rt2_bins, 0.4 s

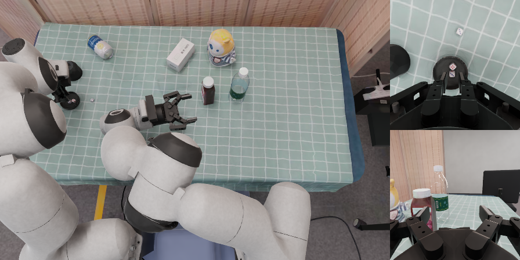R 443 -52 135, 15 -99 1, -99 -15 0, 85. L 559 457 69, 0 0 -100, -98 -18 0, 21. Camera 39 -48 1071, 32 -1 -95, -6 -100 -1

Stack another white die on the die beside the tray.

0 128 128 128 128 128 128 0 128 132 127 128 129 133 191
